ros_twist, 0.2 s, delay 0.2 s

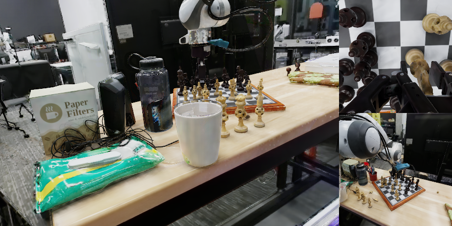R 648 15 64, 0 0 -100, -82 57 0, 40. Camera -72 584 266, 83 -46 -33, -51 -85 -9

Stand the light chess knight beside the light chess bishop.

twist: {linear: {x: -0.006, y: 0.002, z: 0.004}, angular: {x: 0.02, y: 0.00, z: -0.01}}
gripper: {position: 0.035}
